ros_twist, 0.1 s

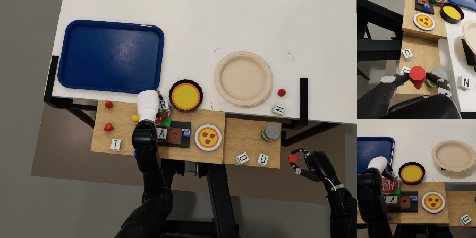R 371 -328 119, 18 71 -68, 96 2 27, 25, tips 0 102 182, 1 142 180, -8 100 123, -30 101 120, -51 110 120. L 528 144 92, 22 -45 -86, 94 33 7, 36, tips 12 103 185, 12 155 185, 14 106 127, 37 110 123, 59 116 121. Camera 226 54 1233, 22 2 -98, 9 -100 0

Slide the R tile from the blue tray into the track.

right_twist: {linear: {x: 0.000, y: 0.000, z: 0.000}, angular: {x: 0.00, y: 0.00, z: 0.00}}
right_gripper: {position: 0.009}
right_thumb: {thumb_x: 0.000, thumb_y: 0.000, thumb_z: 0.000}
right_index: {index_x: 0.000, index_y: 0.000, index_z: 0.000}
right_middle: {middle_x: 0.000, middle_y: 0.000, middle_z: 0.000}
right_ring: {ring_x: 0.000, ring_y: 0.000, ring_z: 0.000}
right_little: {little_x: 0.000, little_y: 0.000, little_z: 0.000}
left_twist: {linear: {x: -0.116, y: -0.068, z: -0.008}, angular: {x: 0.08, y: 0.00, z: -0.32}}
left_gripper: {position: 0.021}
left_thumb: {thumb_x: 0.000, thumb_y: 0.000, thumb_z: 0.000}
left_index: {index_x: 0.000, index_y: 0.000, index_z: 0.000}
left_middle: {middle_x: 0.000, middle_y: 0.000, middle_z: 0.000}
left_ring: {ring_x: 0.000, ring_y: 0.000, ring_z: 0.000}
left_little: {little_x: 0.000, little_y: 0.000, little_z: 0.000}
